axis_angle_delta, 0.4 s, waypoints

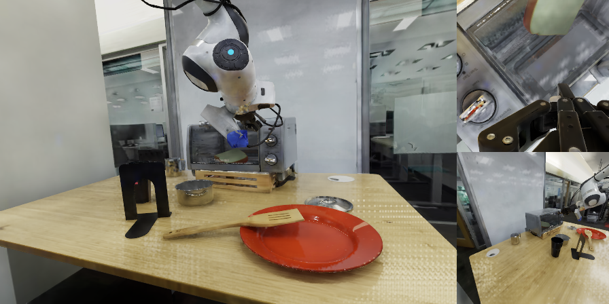R 783 -186 226, 85 28 -44, 8 76 65, 0. Camera 79 -474 246, 88 46 -13, 45 -89 -7

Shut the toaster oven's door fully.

position: 1.5 -1.2 -0.2; rotation: 0.42 0.22 -0.88 3.8; gripper: 0.0
